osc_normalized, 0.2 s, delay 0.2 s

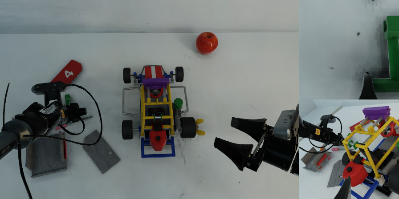R 318 -154 192, 54 80 -26, 69 -60 -42, 91. L 467 276 20, 54 7 -84, 14 -99 1, 47. Camera 97 23 684, 53 0 -85, -1 -100 0

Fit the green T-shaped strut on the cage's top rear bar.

[0.000, 0.000, 0.000, 0.000, 0.000, 0.000, -0.83, -0.033, -0.049, 0.089, 0.145, 0.029, -0.181, 0.91]
